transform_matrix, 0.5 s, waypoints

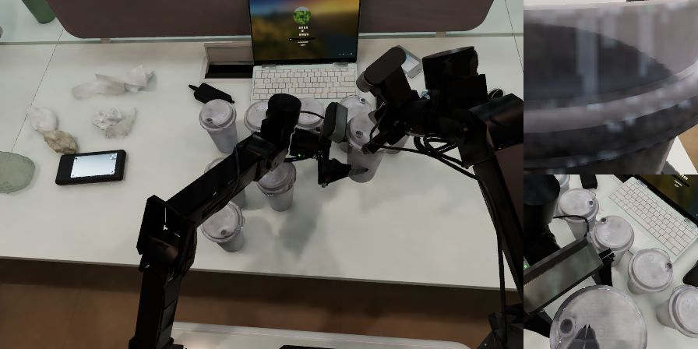R 403 -111 337, 51 52 -69, 71 -71 -1, 0. L 406 -105 201, -10 -98 -17, -99 9 8, 68. Camera -14 -17 930, 45 14 -88, 8 -99 -11
right matrix: 0.496 0.706 0.506 0.403 0.483 -0.708 0.515 -0.111 0.722 -0.011 -0.692 0.337; gripper: 0.000
left matrix: 0.061 -0.993 -0.098 0.406 -0.177 0.086 -0.980 -0.105 0.982 0.077 -0.171 0.201; gripper: 0.068

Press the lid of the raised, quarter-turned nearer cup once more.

right matrix: 0.482 0.715 0.507 0.404 0.484 -0.699 0.526 -0.110 0.730 -0.008 -0.683 0.338
left matrix: 0.022 -0.996 -0.092 0.408 -0.155 0.087 -0.984 -0.106 0.988 0.036 -0.153 0.212; gripper: 0.050
